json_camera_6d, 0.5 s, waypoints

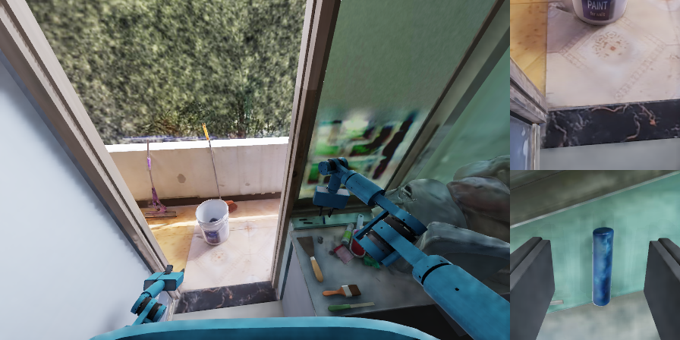R 354 220 878, 1 82 57, 98 12 -18, 36. L -420 535 914, -2 18 98, 100 0 2, 72. Base. Camera 742, -1 -82 -57
{"right": {"position": [0.354, 0.220, 0.878], "rotation": [0.212, -0.557, 0.803, 0.977, 0.115, -0.178], "gripper": 0.036}, "left": {"position": [-0.420, 0.535, 0.914], "rotation": [-0.006, -0.983, 0.184, 1.000, -0.003, 0.020], "gripper": 0.072}, "base": [0.000, 0.000, 0.000]}

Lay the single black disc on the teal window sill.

{"right": {"position": [0.345, 0.257, 0.820], "rotation": [0.672, -0.422, 0.608, 0.741, 0.381, -0.554], "gripper": 0.036}, "left": {"position": [-0.420, 0.535, 0.914], "rotation": [-0.006, -0.983, 0.184, 1.000, -0.002, 0.021], "gripper": 0.072}, "base": [0.000, 0.000, 0.001]}
